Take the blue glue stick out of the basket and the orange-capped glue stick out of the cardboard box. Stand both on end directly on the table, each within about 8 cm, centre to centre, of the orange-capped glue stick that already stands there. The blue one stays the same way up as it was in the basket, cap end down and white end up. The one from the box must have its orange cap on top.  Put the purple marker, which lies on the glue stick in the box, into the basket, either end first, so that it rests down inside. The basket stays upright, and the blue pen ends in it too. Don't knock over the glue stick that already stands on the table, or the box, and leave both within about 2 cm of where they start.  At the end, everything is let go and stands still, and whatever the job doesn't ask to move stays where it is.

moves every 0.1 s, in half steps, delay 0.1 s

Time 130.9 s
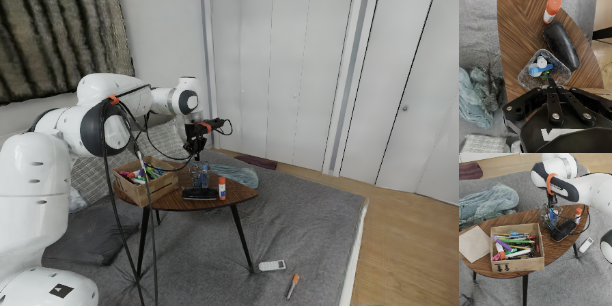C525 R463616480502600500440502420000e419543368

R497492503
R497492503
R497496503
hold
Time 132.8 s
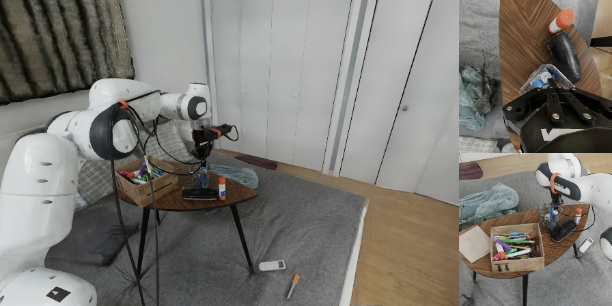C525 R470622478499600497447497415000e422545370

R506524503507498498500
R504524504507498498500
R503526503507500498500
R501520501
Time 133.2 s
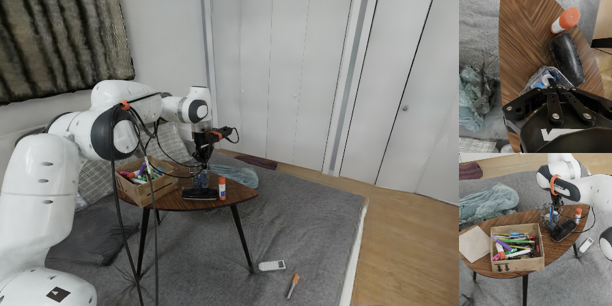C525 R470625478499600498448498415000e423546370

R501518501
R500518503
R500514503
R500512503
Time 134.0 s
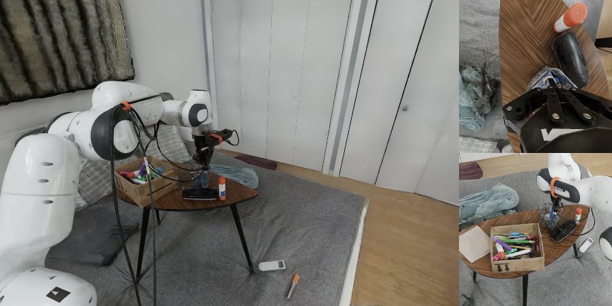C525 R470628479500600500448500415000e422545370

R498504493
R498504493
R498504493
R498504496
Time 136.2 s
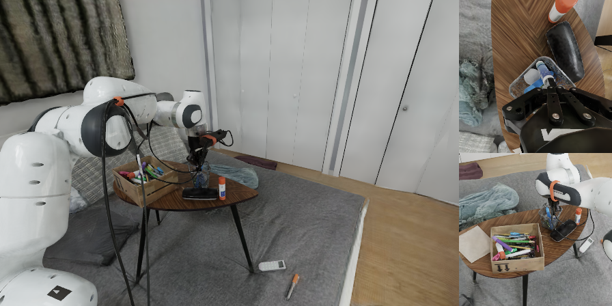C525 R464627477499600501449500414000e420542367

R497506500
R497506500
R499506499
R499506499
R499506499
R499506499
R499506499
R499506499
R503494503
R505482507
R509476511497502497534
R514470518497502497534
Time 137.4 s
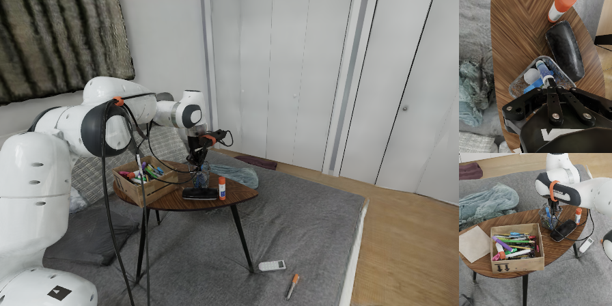C525 R464627477499600501449500414003e420542367

R515470519497502497537
R517470520497504497528
R517474517497504497519
R515476516496504499511
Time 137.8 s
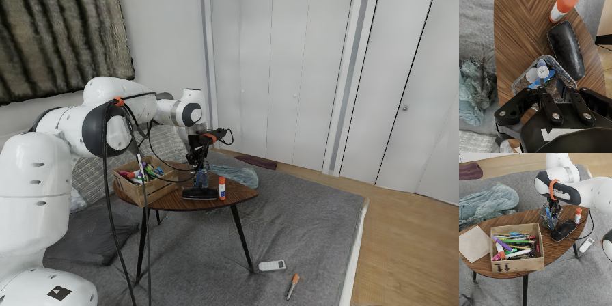C525 R464626478499600502449501414037e420542367

R513478512
R511480512
R509480511
R509480511
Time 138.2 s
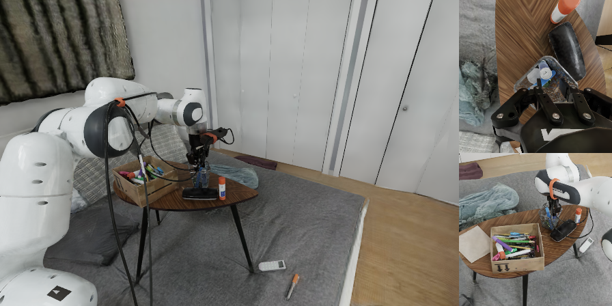C525 R465626478499600500449500414040e421543368

R509478514
R508478515
R506478514
R505482510
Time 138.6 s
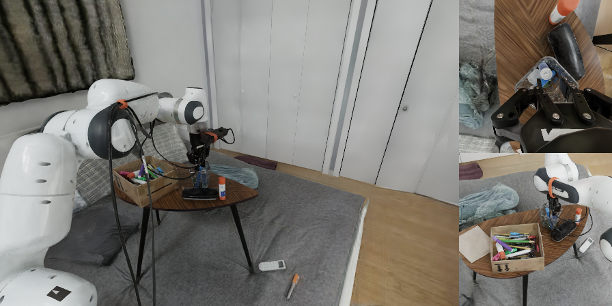C525 R465625480499600499447499415040e421545370

R504490504
R503496500
hold
R503502497
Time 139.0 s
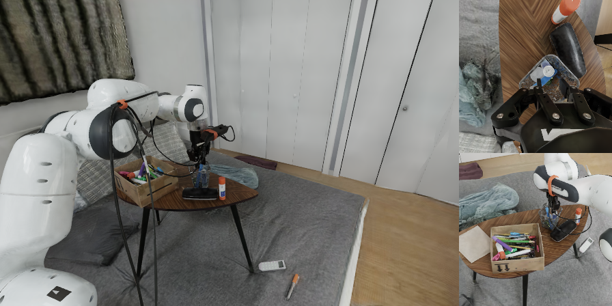C525 R466623480499600500447499415040e421545370

R503502497
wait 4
R500508497
R500516497
R500526497501498499500
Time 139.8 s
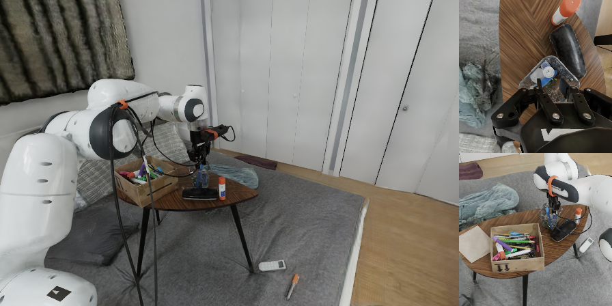C525 R466624480500600499447499415040e421545370

R501530499
R503532500
R503532503
R502524504
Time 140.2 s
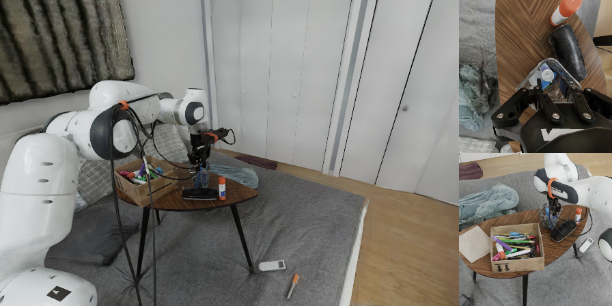C525 R466628479499600498447498415040e421546371

R504522504
R506520503
R506516503504496498500
R510512501504496498490
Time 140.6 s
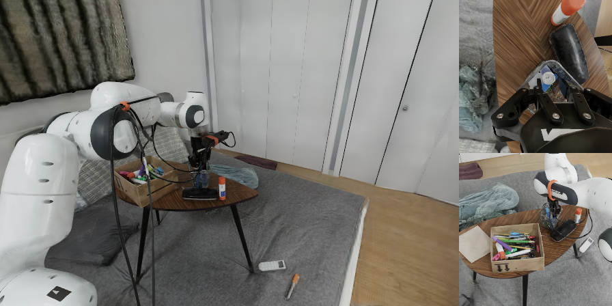C525 R466630479500600498447498415040e422546371

R513508501506496500490
R513506501506496500492
R514504499506496500500
R510504501506494500500
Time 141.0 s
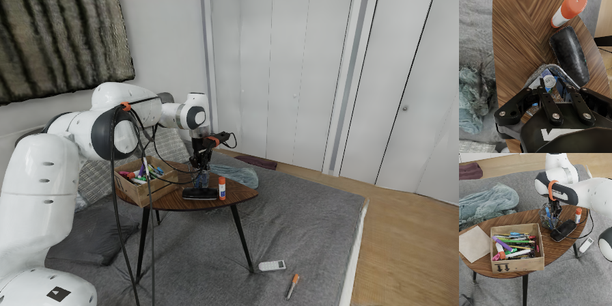C525 R468631478500600497447498416029e422546371

R506504503506494500500
R502504504506494500500
R502504504506494500500
R502504504506494500500
R502504504506494500500
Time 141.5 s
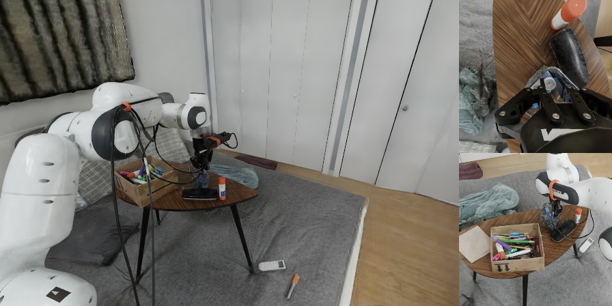C525 R469631478500600498447498415029e422546371

R499502501504494501471
R497500500503496500471
R497496497501498501475
R497496497501500501477
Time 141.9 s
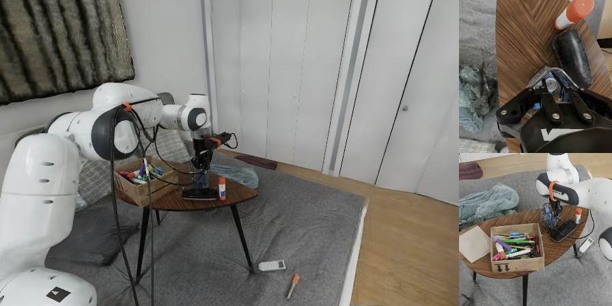C525 R469632479500600499449500414024e422546370

R497496497501500501477
R496496499501500501477
R496498499
R496498499
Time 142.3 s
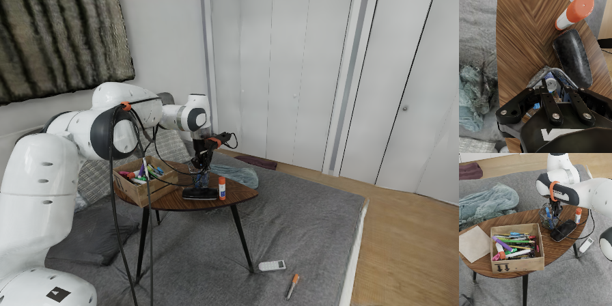C525 R469631478501600500449500414024e422545370

R496498499
R494500500
R496500502
R496500502
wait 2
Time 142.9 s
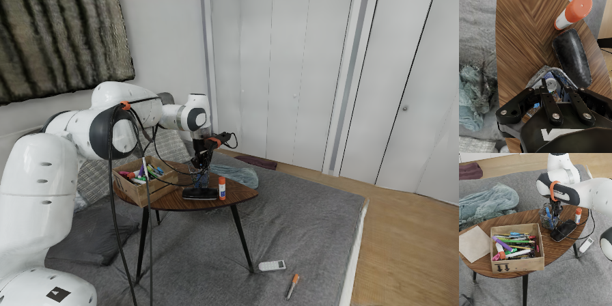C525 R469631478500600500449500414024e422545369

R497484497
R498468493
R498444493
R498424490
R498396490496510502490
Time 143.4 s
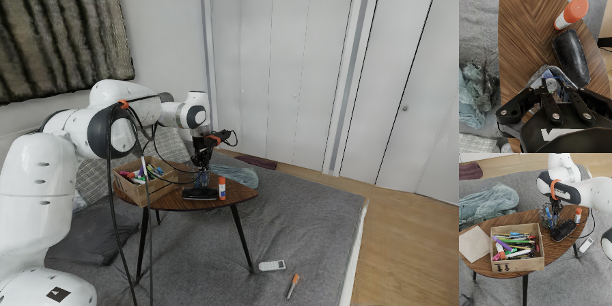C525 R469626478500600502449502414024e422543368

R501376493494518500490
R510360495496532499490
R518356495496542499490
R546390490499548499490
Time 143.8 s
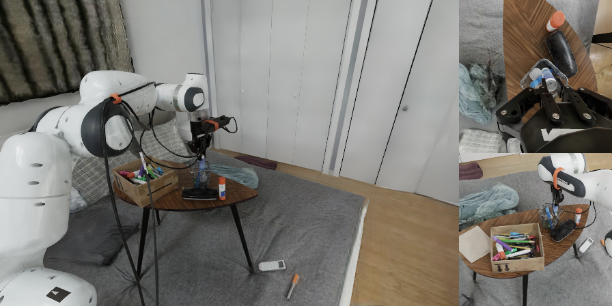C525 R468606477500600502441501419024e422541366

R570426485499552499490
R573464485499544499490
R583490483497544500490
R584504484499544499490
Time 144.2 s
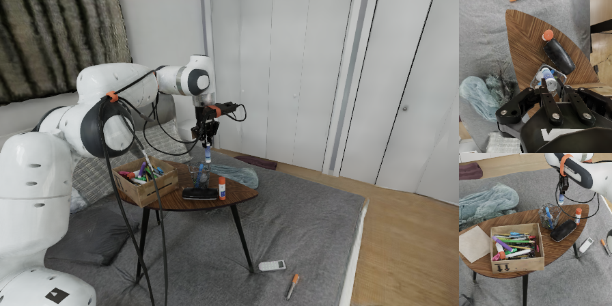C525 R478596473501600504426503433024e424541365

R581510487499542499490
R575534492499544499490
R569556498499546499490
R550552507499538499490
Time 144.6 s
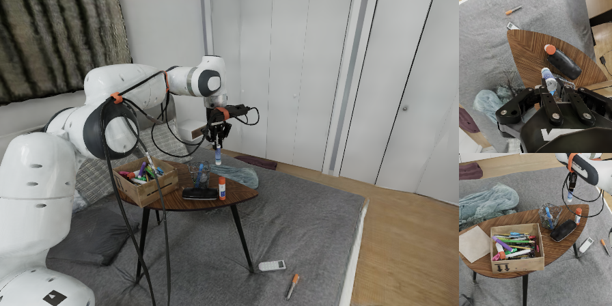C525 R488598469501600504415503448024e427542365

R535570512499534499490
R519582515497532500490
R512572513497528500490
R511576512496526499490
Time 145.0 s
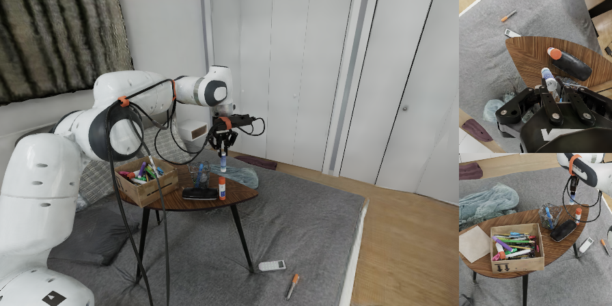C525 R491608470500600503409501459024e428544367

R511572512497526497490
R509558511497522497490
R509554511497522497490
R509548511497520497490
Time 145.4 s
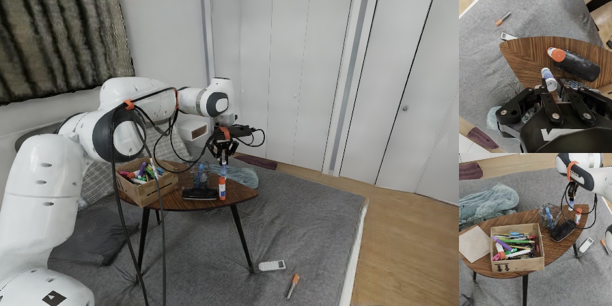C525 R492617470499600501406500467024e429546368

R509544511497518497490
R510536509498516496490
R510532509498514496490
R508528509498514496490
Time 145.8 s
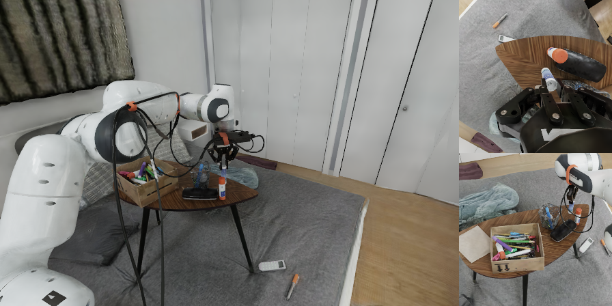C525 R492622470499600501404499472024e429546369

R508526509497514497490
R509526511497514497490
R509528511498512496490
R512528511498512496490
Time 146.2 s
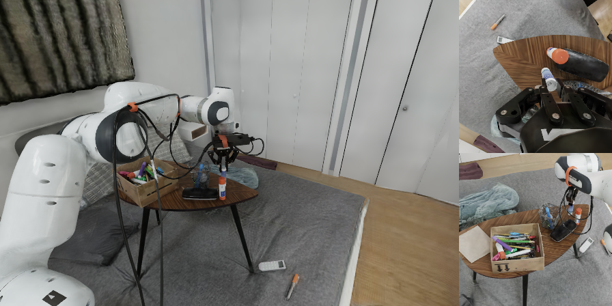C525 R492624470498600501403498475024e429547369

R510524509498510496490
R510518509498510496490
R509512511498508496490
R509510511498508496490
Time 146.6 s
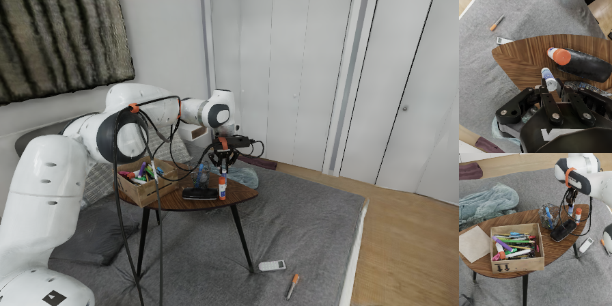C525 R492626470498600500403498476024e429547370

R509510511498508496490
R509510511498508496490
R508508509498506496490
R508506509
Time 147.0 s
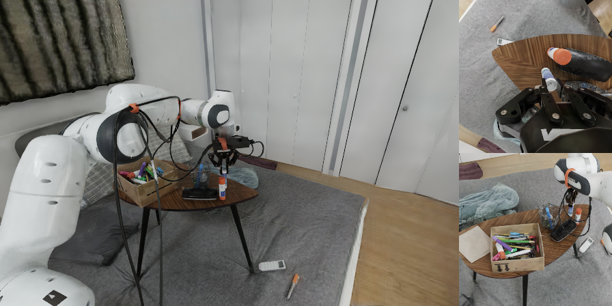C525 R492627470499600500402499478024e429548370

R506500508
R506498505
R504496501
hold
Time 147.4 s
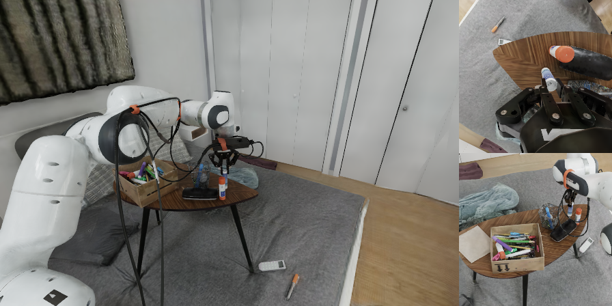C525 R493628472500600500402500479024e429549371

hold
R498500496
R498500496
R498500496
R498500496
R498500496
R498500496
R498500496
R498506496
R498512496
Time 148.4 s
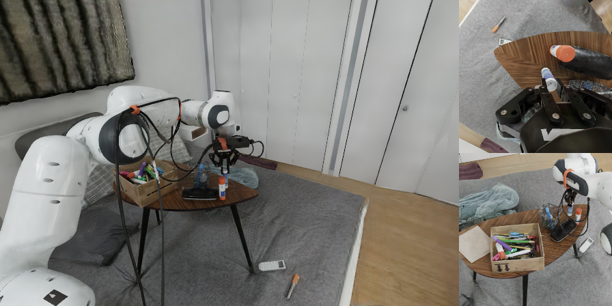C525 R493628472500600500402500479024e429549372

R500514497
R500518497
R500520497
R499516499
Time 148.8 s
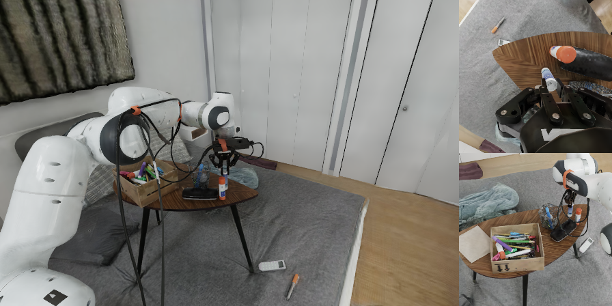C525 R493630471500600499402500479024e429550372

R500514500
R500512500
R500510500
R500508500
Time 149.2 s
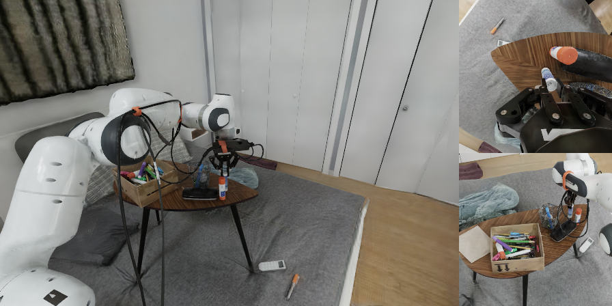C525 R493631471500600498402499479024e429550372

R501506501503500500519
R501504501504500498519
R501504501504500498519
R501504501504500498511
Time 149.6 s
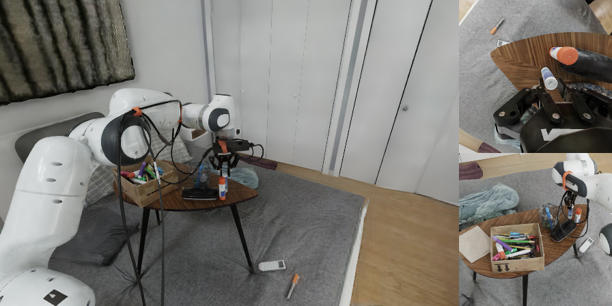C525 R493631471500600498402499479040e429550373

hold
hold
hold
R494496497
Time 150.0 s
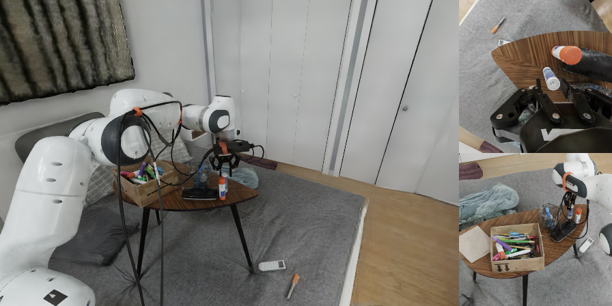C525 R494632472501600499402501480042e429550372

R494494497
R494494497
R497496497
hold
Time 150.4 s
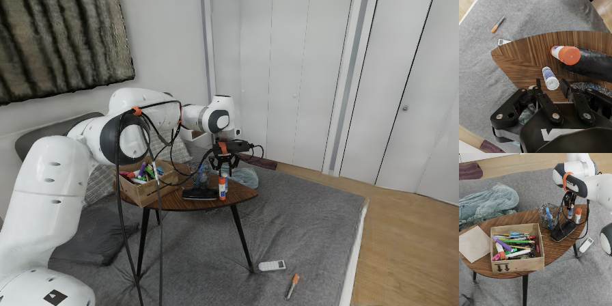C525 R493632471500600500402500480042e429549372

hold
hold
hold
R501478501
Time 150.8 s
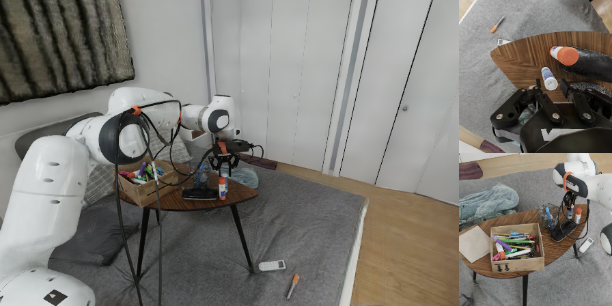C525 R493632471500600500402500480042e429549371

R501454501
R497412503
R492378500
R463390502500500503500
R439416505503502503500
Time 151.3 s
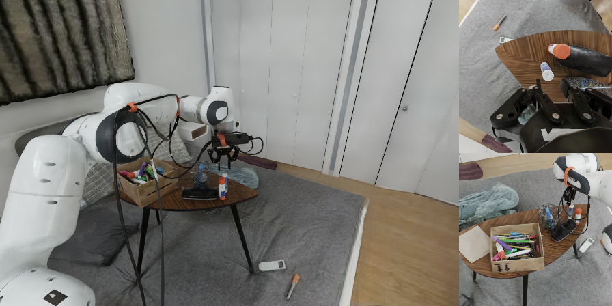C525 R491618473500600503402501479042e427546369

R424448504504504504500
R408478504504504504500
R401494503506504503500
R401502505509504502500
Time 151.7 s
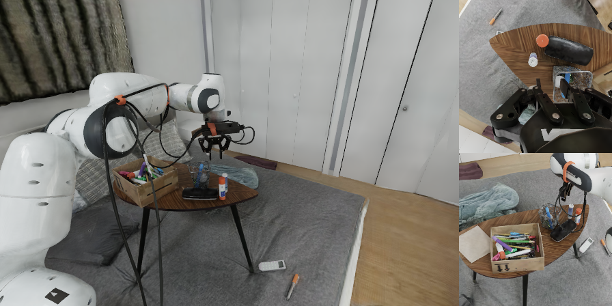C525 R479611475499600507402500479042e423542365

R401504503509504502494
R402502501511506502494
R405500501511506502500
R405500501511506502500
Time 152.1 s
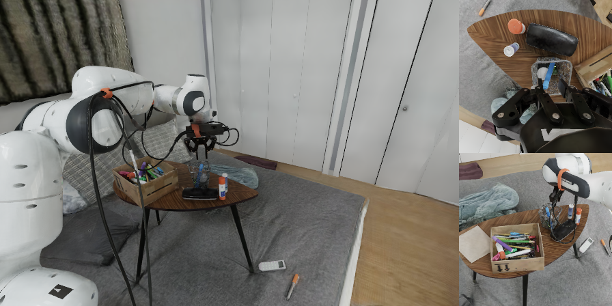C525 R464612478498599513402501480036e418537360

R405498501511506502500
R407500502511506502500
R407500502511506502500
R408500504513506504500
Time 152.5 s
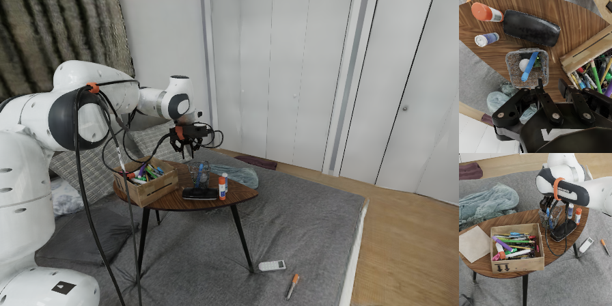C525 R449612480497598520402501481036e414533355

R410498505513506504500
R411498504511506502496
R411498506511506502500
R411498506511506502500
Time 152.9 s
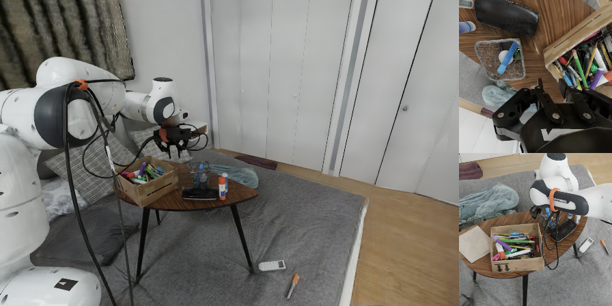C525 R433612482496596526402500482032e410530350

R413498508511506502500
R415500508513506501500
R423500509513506501500
R423500509511506502500
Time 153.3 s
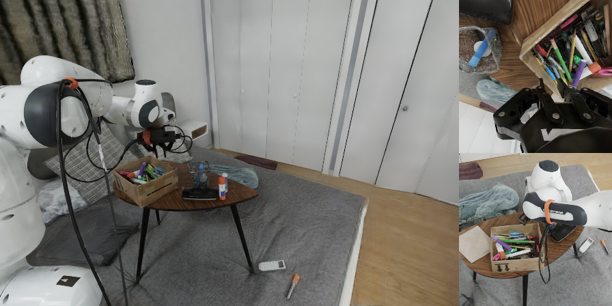C525 R418612484494594533401500483032e407529347

R423498509510506501500
R437498508508506500500
R435504509510506501500
R434512511511508502500
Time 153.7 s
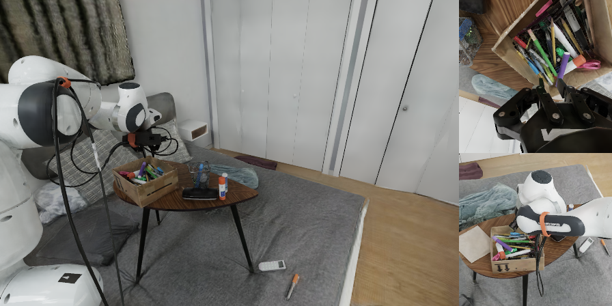C525 R405612486494592539401500484032e405528345

R457512509508506500500
R465524506508506500500
R475532507508506500500
R483530507507506501500
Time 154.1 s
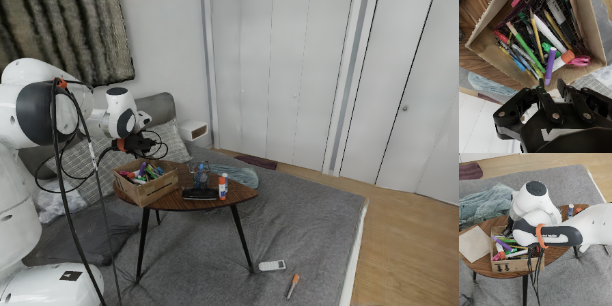C525 R396615487493590544401500485032e403528345

R491534508507506501500
R498534509506506500500
R502534510504506501500
R503528511
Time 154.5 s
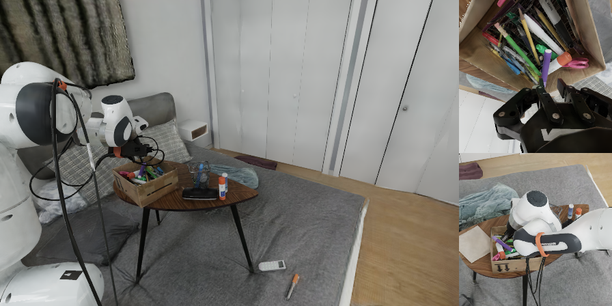C525 R394619486493588547401500486032e402528345

R505526512
R505526515503504500500
R507526517
R505526515
